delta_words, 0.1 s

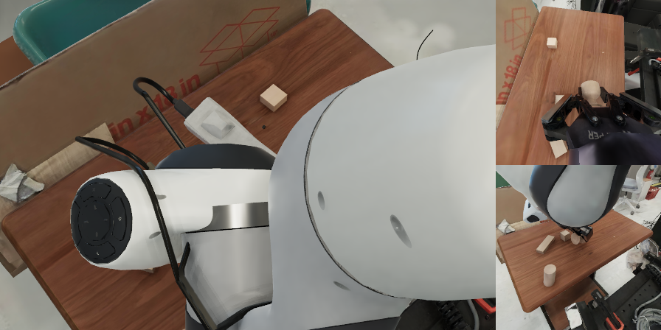R 9 774 347, 37 84 40, 75 -2 -66, 47. Camera 822, 0 88 48, 100 0 0

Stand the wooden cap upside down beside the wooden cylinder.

R left 31 up 10 near 41 tipnear 18 ccw 12 tipleft 14 close 39
